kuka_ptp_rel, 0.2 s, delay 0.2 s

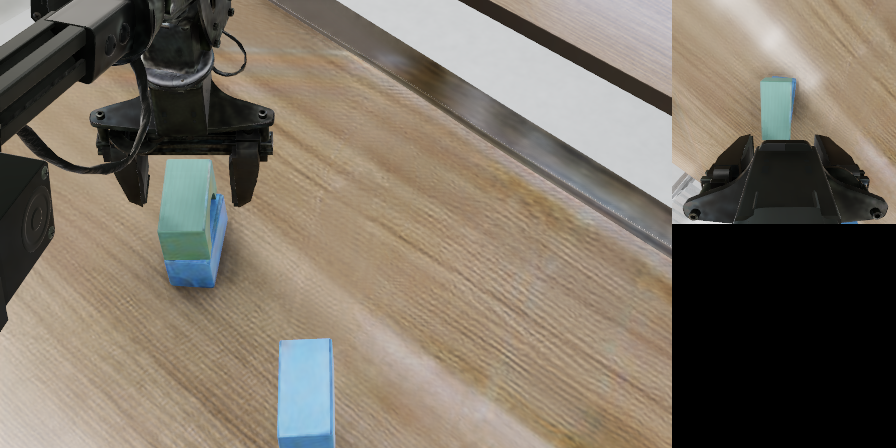R joints 31 12 8 0 69 -15, 291 172 100, -1 1 -100, 70 -71 -2, 51. Camera 42 -189 596, 45 43 -78, 69 -72 0

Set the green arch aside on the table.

PTP_REL {A1 0.58, A2 1.34, A3 -1.43, A4 0.01, A5 0.03, A6 0.63}
GRIP(51.8)
